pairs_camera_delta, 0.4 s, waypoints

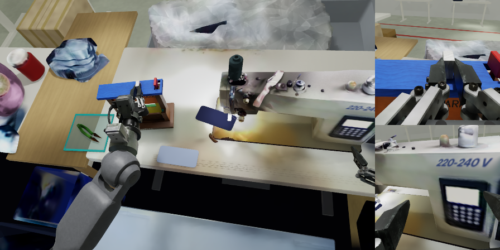R 457 48 628, -12 -72 69, 97 -22 -6, 88. L -161 -127 816, 3 -82 57, 99 -7 -15, 12. Camera 870, -16 -44 -88

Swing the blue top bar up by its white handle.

L: position x=-2 y=-2 z=-5 rotation rx=+0.1 ry=+2.0 rz=-0.9 grip=-12
